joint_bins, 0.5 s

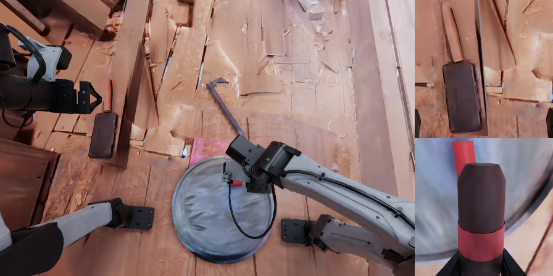R joints 54 87 58 -62 2 -35, 149 -112 78, 2 -3 -100, 100 0 2, 27. L joints 13 77 99 -84 6 12, 275 354 311, 46 0 -89, -1 -100 0, 98. Camera 52 8 714, 33 6 -94, 8 -100 -3

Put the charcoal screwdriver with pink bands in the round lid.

171 141 132 134 125 171 53 128 128 128 128 128 128 255
